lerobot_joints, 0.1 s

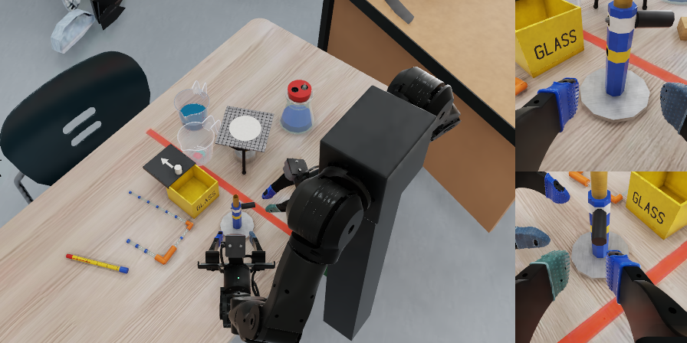R joints 4 40 -67 98 22 -8 8, 204 7 103, 56 71 -43, 78 -62 -1, 28. L joints 2 -40 45 58 -13 -18 -50, 219 106 66, 62 -75 -24, -77 -63 -1, 61. Camera -186 544 1206, 35 -44 -83, -78 -63 1
{"right_j1.pos": 4.3, "right_j2.pos": 39.8, "right_j3.pos": -67.1, "right_j4.pos": 97.5, "right_j5.pos": 22.3, "right_j6.pos": -7.7, "right_j7.pos": 7.8, "right_grip.pos": 31, "left_j1.pos": 1.8, "left_j2.pos": -40.1, "left_j3.pos": 44.5, "left_j4.pos": 58.2, "left_j5.pos": -13.2, "left_j6.pos": -18.2, "left_j7.pos": -50.5, "left_grip.pos": 66}

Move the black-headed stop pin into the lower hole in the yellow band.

{"right_j1.pos": 4.6, "right_j2.pos": 39.7, "right_j3.pos": -66.9, "right_j4.pos": 97.9, "right_j5.pos": 22.1, "right_j6.pos": -8.2, "right_j7.pos": 7.2, "right_grip.pos": 32, "left_j1.pos": -1.3, "left_j2.pos": -36.0, "left_j3.pos": 46.0, "left_j4.pos": 51.3, "left_j5.pos": -11.5, "left_j6.pos": -19.1, "left_j7.pos": -53.6, "left_grip.pos": 67}
